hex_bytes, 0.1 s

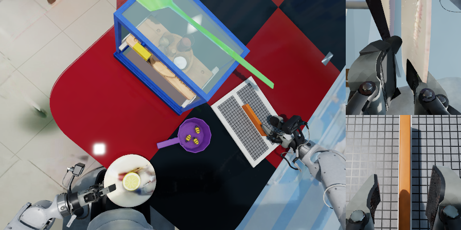R 560 756 60, -47 61 64, 80 0 60, 44. L -30 832 -174, 95 3 32, 3 -100 2, 4. Camera 846, 22 97 11, 97 -22 0

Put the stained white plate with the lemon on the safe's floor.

800800800800800800A358688BD7F9800800800FFF
